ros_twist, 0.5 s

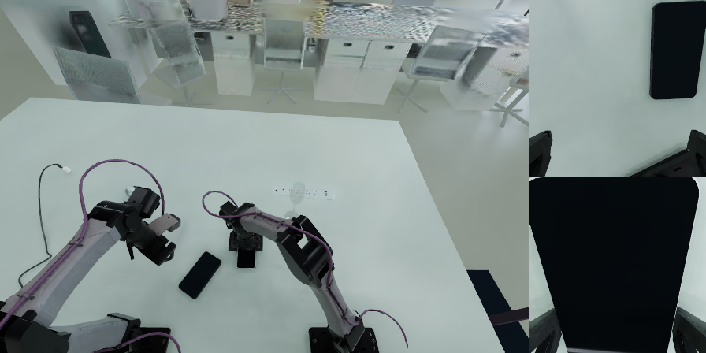R 293 -8 15, -1 -1 -100, -1 -100 1, 71. L 225 253 178, 9 -7 -99, -55 -83 1, 89. Camera -63 -58 882, 64 -2 -77, 0 -100 2

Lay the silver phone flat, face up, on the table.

right_twist: {linear: {x: 0.000, y: -0.001, z: 0.029}, angular: {x: 0.01, y: -0.01, z: 0.00}}
right_gripper: {position: 0.090}
left_twist: {linear: {x: -0.014, y: -0.058, z: -0.047}, angular: {x: 0.03, y: 0.04, z: 0.02}}
left_gripper: {position: 0.090}
